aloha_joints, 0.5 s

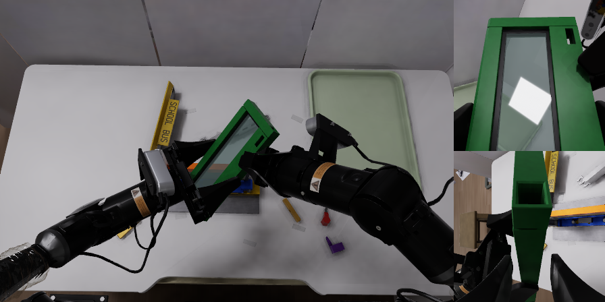R joints 44 70 -70 10 47 50, 240 -43 358, 43 62 -66, 0 -73 -68, 29. L joints -34 80 -30 37 -54 -48, 253 10 315, 45 -89 4, -83 -40 40, 93. Camera 32 2 929, 37 0 -93, 2 -100 1
[-0.591, 1.395, -0.524, 0.647, -0.940, -0.832, 0.93, 0.770, 1.223, -1.228, 0.176, 0.812, 0.875, 0.29]

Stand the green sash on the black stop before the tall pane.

[-0.591, 1.395, -0.524, 0.647, -0.940, -0.832, 0.52, 0.771, 1.248, -1.228, 0.184, 0.788, 0.859, 0.28]
